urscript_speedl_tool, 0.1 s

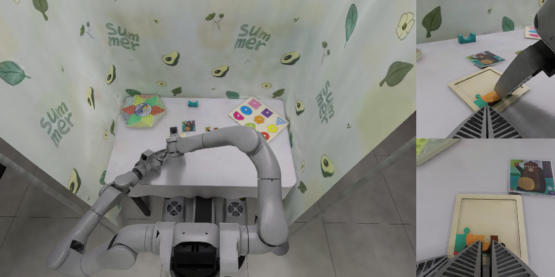R -181 1154 705, -10 85 52, 98 1 18, 10. L -234 1158 677, 47 42 78, 85 0 -52, 0. Camera 1177, -1 84 55, 100 1 0

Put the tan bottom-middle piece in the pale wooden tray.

speedl(in_tool([0.013, -0.002, -0.021, 0.00, 0.00, 0.00]), a=5) # right
rq_move(233) # right
speedl(in_tool([0.000, 0.000, 0.000, 0.00, 0.00, 0.00]), a=5) # left
rq_move(255) # left
